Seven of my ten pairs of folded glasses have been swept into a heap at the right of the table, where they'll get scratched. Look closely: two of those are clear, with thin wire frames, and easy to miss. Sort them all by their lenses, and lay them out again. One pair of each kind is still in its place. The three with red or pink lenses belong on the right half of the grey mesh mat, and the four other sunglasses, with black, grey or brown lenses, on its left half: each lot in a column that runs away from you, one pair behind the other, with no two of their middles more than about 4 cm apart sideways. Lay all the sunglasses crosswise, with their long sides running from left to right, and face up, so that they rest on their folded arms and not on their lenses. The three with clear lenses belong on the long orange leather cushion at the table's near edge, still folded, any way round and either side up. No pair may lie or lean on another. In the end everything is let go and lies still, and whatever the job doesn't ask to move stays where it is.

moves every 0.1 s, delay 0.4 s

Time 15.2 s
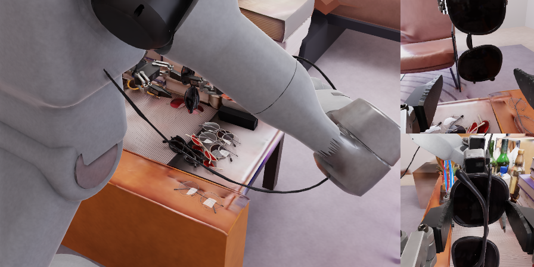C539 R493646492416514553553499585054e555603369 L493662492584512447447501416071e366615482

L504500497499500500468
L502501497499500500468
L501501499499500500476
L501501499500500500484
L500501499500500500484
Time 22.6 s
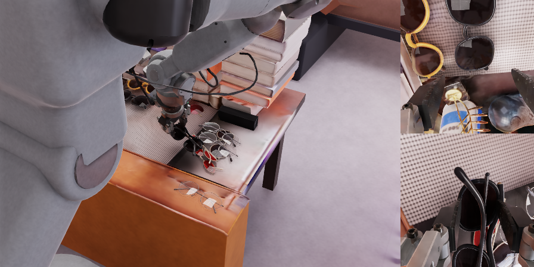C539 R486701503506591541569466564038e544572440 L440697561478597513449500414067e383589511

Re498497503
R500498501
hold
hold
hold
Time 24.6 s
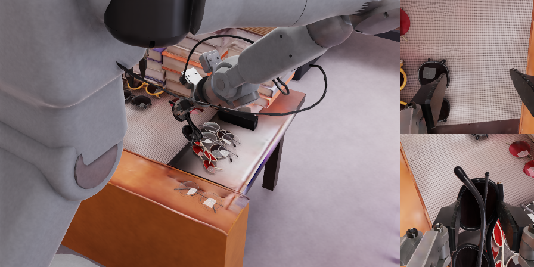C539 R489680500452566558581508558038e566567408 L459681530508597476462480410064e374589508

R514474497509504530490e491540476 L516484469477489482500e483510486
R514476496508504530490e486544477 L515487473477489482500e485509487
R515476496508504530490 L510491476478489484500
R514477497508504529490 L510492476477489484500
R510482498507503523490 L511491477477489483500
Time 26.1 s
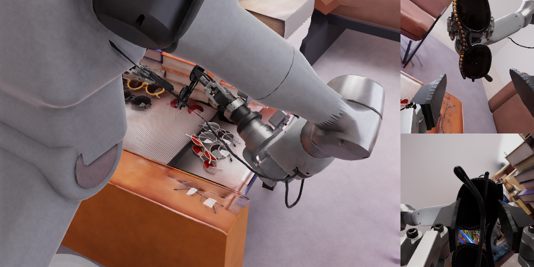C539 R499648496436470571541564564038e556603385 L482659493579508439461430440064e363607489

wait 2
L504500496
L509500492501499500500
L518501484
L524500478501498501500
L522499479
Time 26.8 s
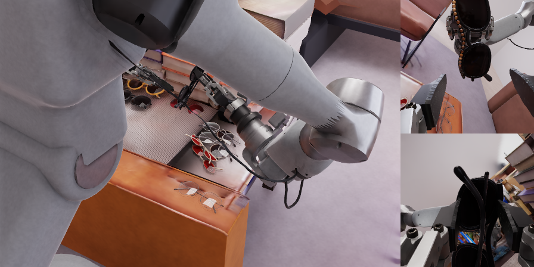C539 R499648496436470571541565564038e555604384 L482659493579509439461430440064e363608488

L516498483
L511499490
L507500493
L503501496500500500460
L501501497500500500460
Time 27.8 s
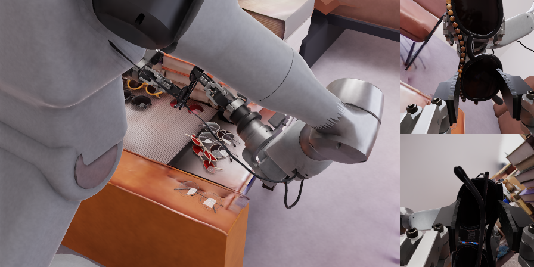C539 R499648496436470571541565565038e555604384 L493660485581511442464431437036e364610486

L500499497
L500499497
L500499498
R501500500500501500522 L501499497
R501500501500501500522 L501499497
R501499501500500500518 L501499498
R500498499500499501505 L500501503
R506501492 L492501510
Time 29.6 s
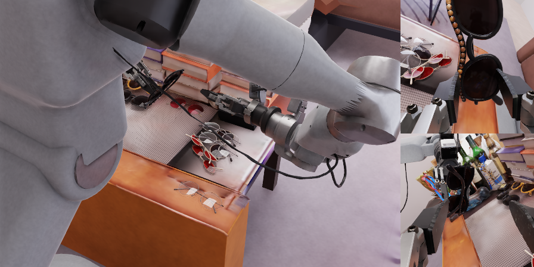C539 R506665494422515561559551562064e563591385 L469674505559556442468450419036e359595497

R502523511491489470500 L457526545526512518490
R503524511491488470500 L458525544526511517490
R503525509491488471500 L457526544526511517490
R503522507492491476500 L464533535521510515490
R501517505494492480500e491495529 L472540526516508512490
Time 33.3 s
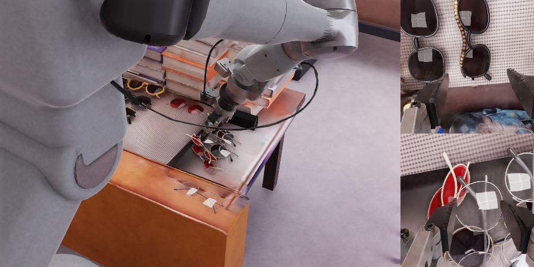C539 R506710506468593520565506576047e554582423 L430696545500600500450500413059e358583504

R500484502
R502487502
R501489502
R501490501
R501491501e502489503
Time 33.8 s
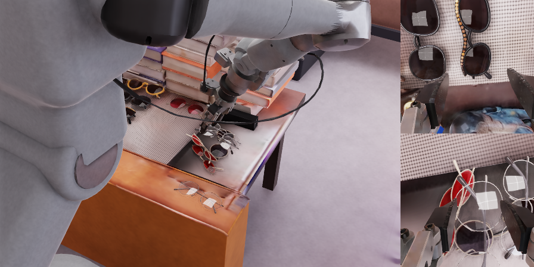C539 R506702506468593520565506576047e557577421 L430695545500600500450500413059e358583503

R502491501e502488504
R502492501
R500495501
R501498500
R502499500
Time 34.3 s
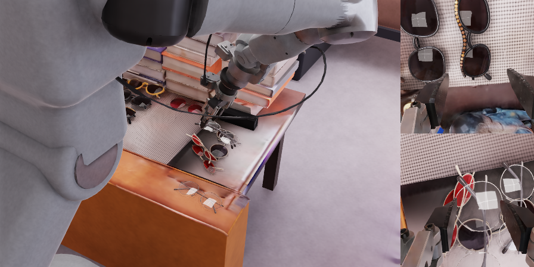C539 R507697506468593520565506576047e559574421 L430696545500600500450500413059e358584503

R502499500
R503500500
R502500500
hold
hold
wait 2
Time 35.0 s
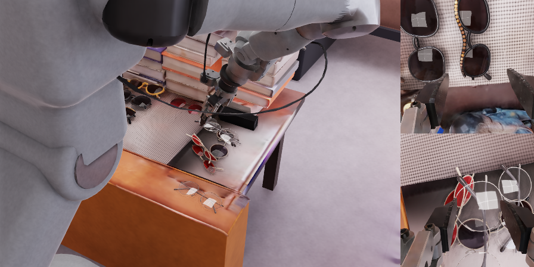C539 R506696506468593520565506576047e559572421 L430696545500600500450500413059e358584503

R494500496500499499490
R487501493
R469503483499496499490
R456504476499495498490
R443505469498493497490
R438505466498492498490e490504514
R438505466499492498490e487504517
R442505466499493497490
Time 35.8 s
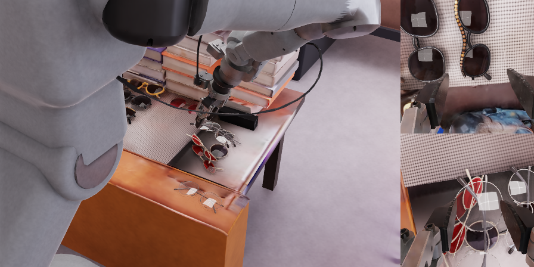C539 R499697502471594519563503578047e558573422 L430696545500600500450500413059e358584503

R441505467499493497490
R439506466498493498490e477513522
R451518474499494499490e474513523
R468532481499495498490
R488537489
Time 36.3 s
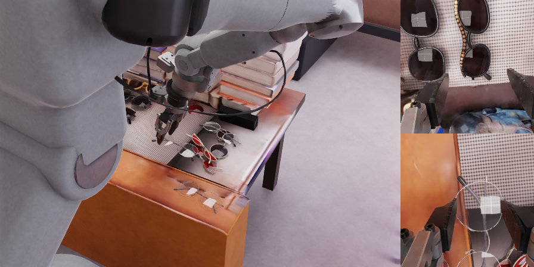C539 R472700486476596515554501584047e552577429 L430696545500600500450500413059e358584503

R495533497
R501523501e489504508
R499514500e491499509
R500506501501500500516
R501503502501500500516
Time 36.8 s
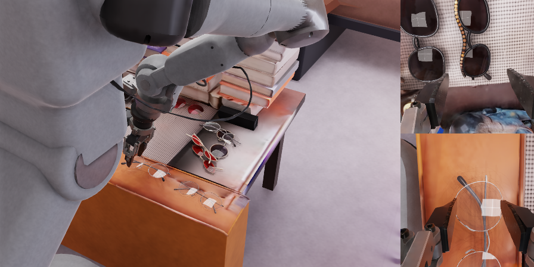C539 R457712479477597512549501587047e543584436 L430696545500600500450500413059e358584503

R500501500500500500513
Re498496504
Re498496504
hold
hold
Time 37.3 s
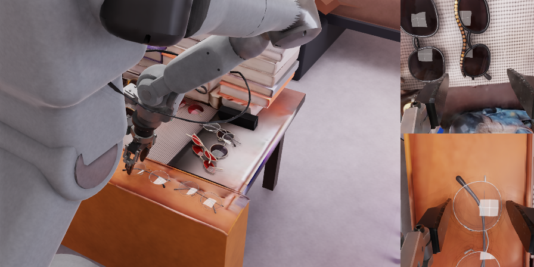C539 R457715479477597512549501587061e540585437 L430696545500600500450500413059e358584503

hold
hold
hold
hold
hold
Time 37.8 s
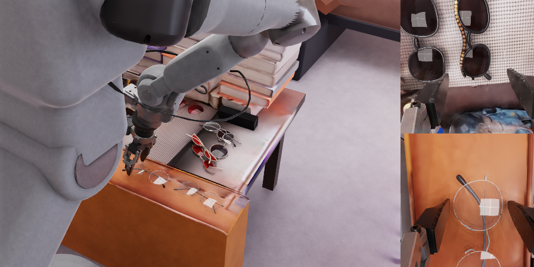C539 R457715478477597512549501587062e541583438 L430696545500600500450500413059e358584503

hold
R502492499
R504484497
R507465498500501501500
R508449499500502502500
R529459511499509509477e532462483
R549478519497515515477e536470471
R573496525496519514483
R572500527496521515500
R570502527496521516500
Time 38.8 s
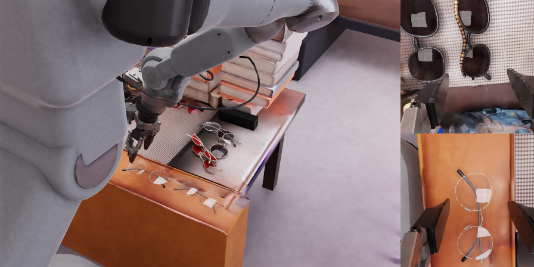C539 R461699479470595512554506584056e549575433 L430696545500600500450500413059e358584503

R569503527497521516500
R562504523497519513500e509518474
R554504519497516511500e504520480
R536502513498511509500
R525502509499507505500
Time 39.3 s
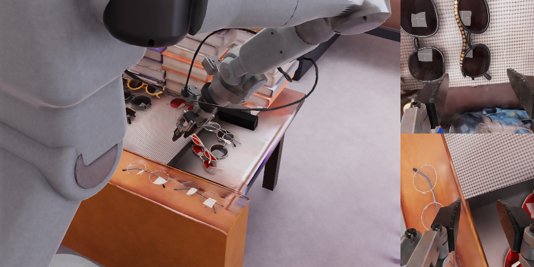C539 R493697491449584519573530561040e561571418 L430696545500600500450500413059e358584503

R511502504499503502500
R503501501
R498500499
R498500499
R498500499
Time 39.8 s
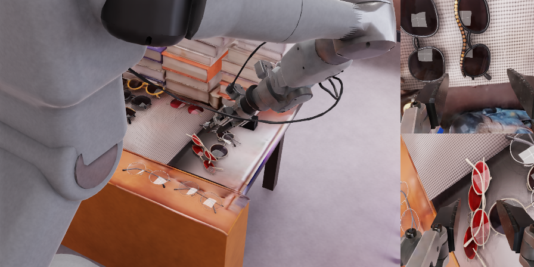C539 R511698497443578526578541547040e563576412 L430696545500600500450500413059e358584503

R498500499
R498500499
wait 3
R495506502
R491512504
R485521507
R483527510500501500500
R487521507
R492516505
R494515507500501500500
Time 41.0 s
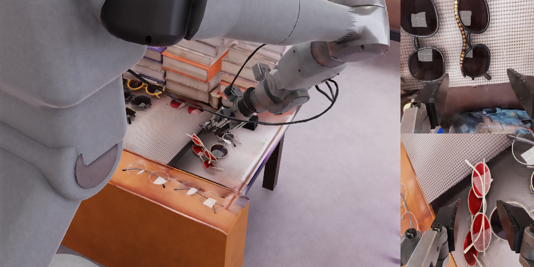C539 R506702499442578525578542547040e560580415 L430696545500600500450500413059e358584503

R492513506
R496509503
R500505503
R499504503
R499503502500500500471
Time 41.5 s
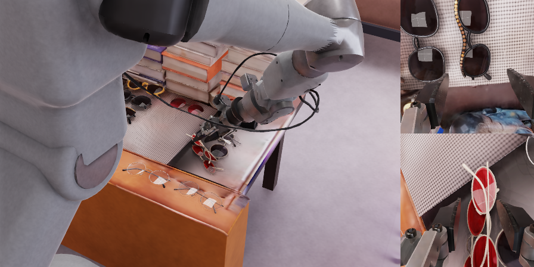C539 R499711501442577525577544546040e555586419 L430696545500600500450500413059e358584503

R501501501500500500471
R502500501500500499478
R501500501500500499486
R501492501500500500486e505498494
R502484501500500500486e509493491
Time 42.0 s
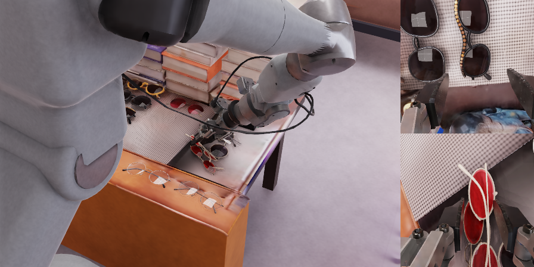C539 R499713502442577525577544546025e553588420 L430696545500600500450500413059e358584503

R502471502
R500462502
R499466503
R498476502
R500489500
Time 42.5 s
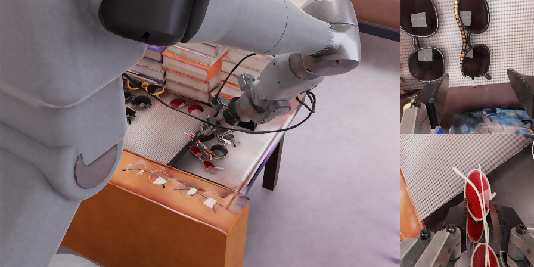C539 R499708501442578524578544545025e555586418 L430696545500600500450500413059e358584503

R502495501
R502499501
hold
R502499501
hold
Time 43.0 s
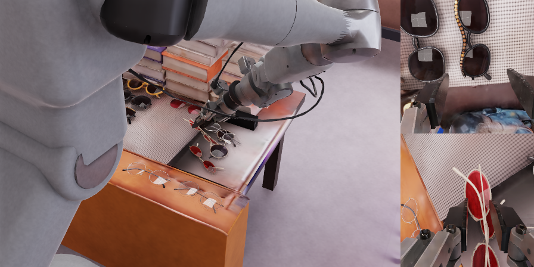C539 R499698502442577525577544546025e560580416 L430696545500600500450500413059e358584503

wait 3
R500494499503503503490 L505496495499500499484
R499489498505505507490 L510493489498499498484
R498480494508508513490 L523485476496498497488
R495472493511510518490 L531479467495498496500
R496467491514513521490 L539475460493498494500
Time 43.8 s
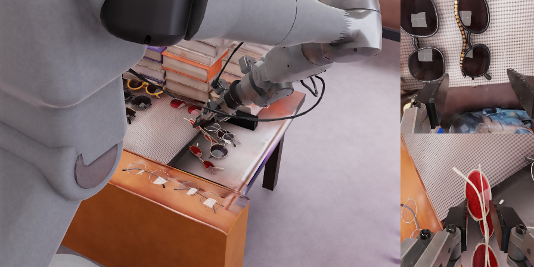C539 R499697503441576527578543546025e561580412 L431695544500600500450500413055e358584503

R495465491515513523490 L542473458493498493500
R494464489514513524490 L543472458493497493500
R496464491514514523490e494526458 L543472456492497493500
R496465490515514523490e489529461 L542473456488496491500
R496464490515514524490 L541473456484494488500
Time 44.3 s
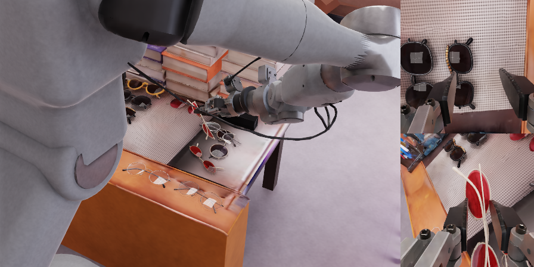C539 R499681501430547553570557542025e564585396 L446686528507599490455495411044e359585503

R497466490515514523490 L536476462480491485500
R498467491514514522490 L532479467478490484500
R496474492511511518490 L523486476477489483500
R495479493509508515490 L518489482477489483500
R497484496507506511490e484519489 L511495488477488484500e490512485
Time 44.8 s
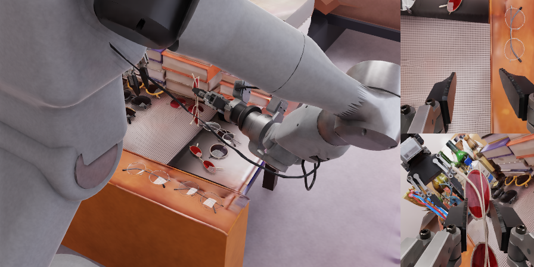C539 R499661498437500577554571545025e561597379 L467672506528590468461480410044e360588502

R497489497505505508490e486517490 L509495491476488484500e493513485
R500495498503503504490 L505500493476488484500
R499499498 L505500494476489484500
L505500493476489484500
L506499495476489485500
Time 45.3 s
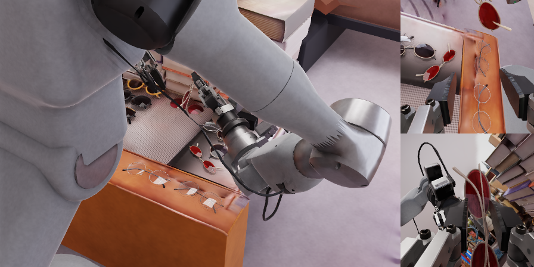C539 R498650496452473583543576549025e554606373 L477664496561556444466455418044e357597494

L504501495480490487500
L503502497483492489500
L502502498489495493500
L502502500493496496500
Re497503496 L500500501497498498500
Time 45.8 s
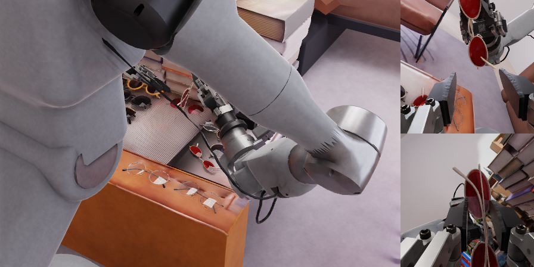C539 R498649495453472584542576549025e552608372 L481661492581511443463435434044e359607485

Re497503496 Le499498502
Le499496504
hold
L500501502
L500500502
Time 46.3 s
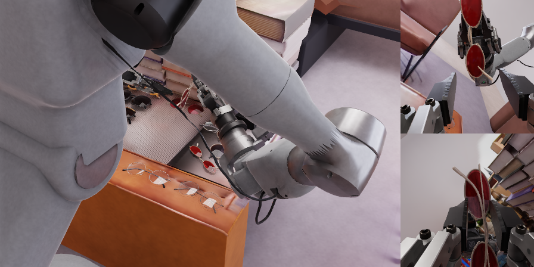C539 R497649495453472584542576549025e552608372 L482661491584498447460430440044e362613481

hold
hold
hold
hold
hold
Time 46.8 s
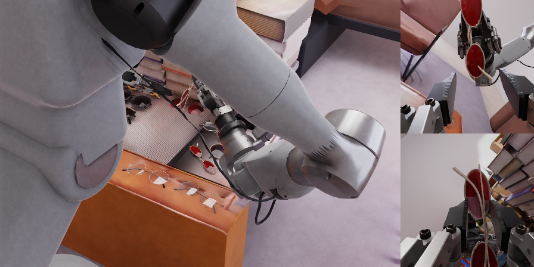C539 R497649495453472584542576549025e552608371 L482661491584498447461430440044e362612482

L505500497
L510500493
L520498486
L527498481500501501500
L524498481
L518497485
L511499491
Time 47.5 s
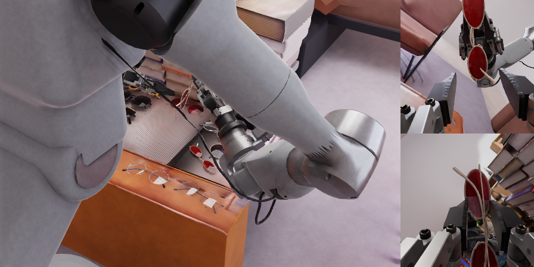C539 R497649495453472584542576549025e552608371 L486661490585499447461430439044e363613482

L508499493
L504500496500501500468
L502500497500501500468e503498505
L501500498500501500476
L500501499500501500487
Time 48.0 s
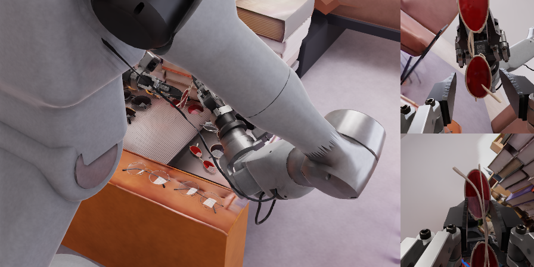C539 R497649495453472584542576549025e552608371 L494660484585500447462430440044e365615481

L500501499500500500487
L500500499500500500487
hold
hold
hold
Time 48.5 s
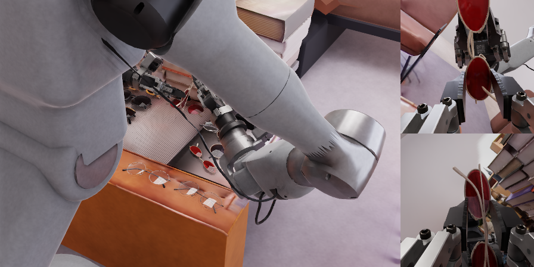C539 R497649495453472584542576549025e552608371 L494660483584500446461430440025e366614482

R500500500500500500519
R500500501500500500519
R500500501500500500516
R500500500500500500505
R505502493 L493501505
R509504486 L486502510
R514517489497496491522 L484512523509504507490
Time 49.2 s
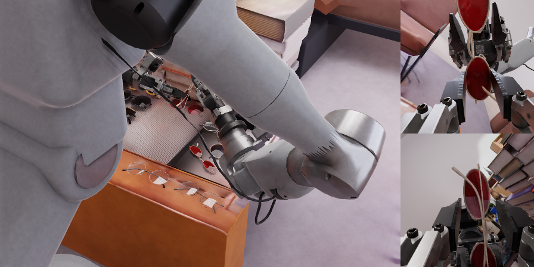C539 R497649495453472584542576549042e552608371 L495660483584500446461430440025e365614482

R517527497495492482522 L486521533518507513490
R521531511494489475516e515483514 L491520542524509515490
R519533519493487472500e514483521 L491523540524510517490
R520530525494487471500 L493522540524510517490
R519529526494487471500 L492522540525510517490
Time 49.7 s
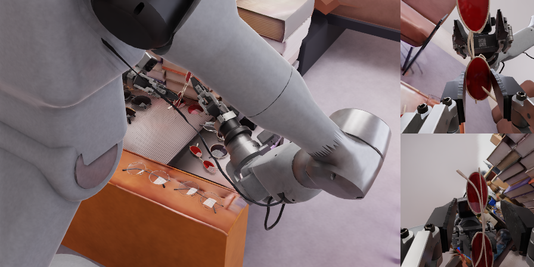C539 R500655491445481581547573550060e554605372 L489665489580514441463434434025e366610487

R517530524493486471500 L492522540525510517490
R517531523493486471500 L493521539524510517490
R518530524494486471500 L494521537524510516490
R517530524494486471500 L495521536524511516490
R517529524494486471500e496487541 L494522535524511517490
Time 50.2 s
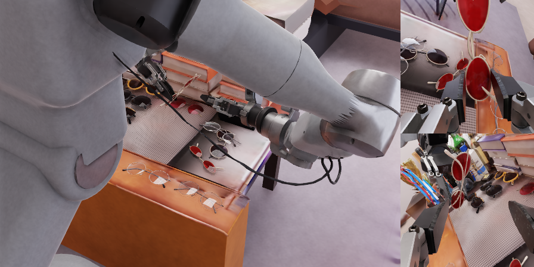C539 R507674500427525564566550556063e560596385 L483679508556562445467456416025e372599501

R516529523494487472500e492489542 L495522536524511517490
R513522520495490478500 L493522536524511517490
R511517516496491482500 L492523536524511517490
R510514511497494486500 L494532529519508514490
R508511509497496489500 L495541521514506511490
